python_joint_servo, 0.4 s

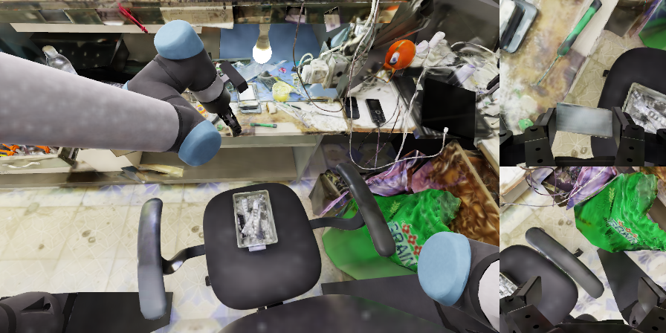R joints -203 -116 116 -89 -91 17, 325 -474 314, -3 -1 -100, -64 -76 2, 85. L joints -231 -64 110 -156 -94 10, 489 53 82, 15 -31 -94, -88 -47 2, 48. Camera 53 38 561, 51 -5 -86, -5 -100 3
right.servo_j([-3.542, -2.022, 2.024, -1.545, -1.589, 0.296])
right.gripper.move(0.085)
left.servo_j([-4.028, -1.118, 1.922, -2.727, -1.649, 0.171])
left.gripper.move(0.048)

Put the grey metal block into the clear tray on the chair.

left.servo_j([-4.098, -1.024, 1.957, -2.840, -1.661, 0.230])
left.gripper.move(0.008)
